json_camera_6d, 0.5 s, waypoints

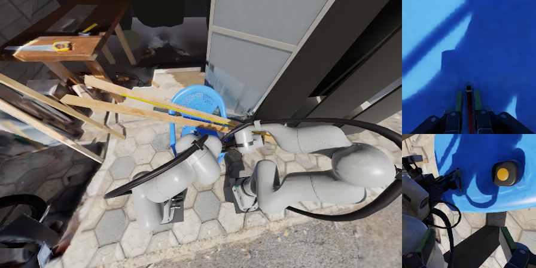R 138 98 920, -70 18 69, 68 46 57, 90. L -81 96 1112, -12 11 99, 98 15 10, 18. Camera 1009, 5 -48 -88
{"right": {"position": [0.138, 0.098, 0.920], "rotation": [0.216, -0.873, 0.437, 0.683, 0.455, 0.571], "gripper": 0.090}, "left": {"position": [-0.081, 0.096, 1.112], "rotation": [0.134, -0.983, 0.123, 0.984, 0.147, 0.100], "gripper": 0.018}}

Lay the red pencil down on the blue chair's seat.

{"right": {"position": [0.138, 0.098, 0.920], "rotation": [0.216, -0.873, 0.438, 0.684, 0.455, 0.570], "gripper": 0.091}, "left": {"position": [-0.076, 0.090, 1.068], "rotation": [0.135, -0.983, 0.125, 0.985, 0.147, 0.091], "gripper": 0.055}}
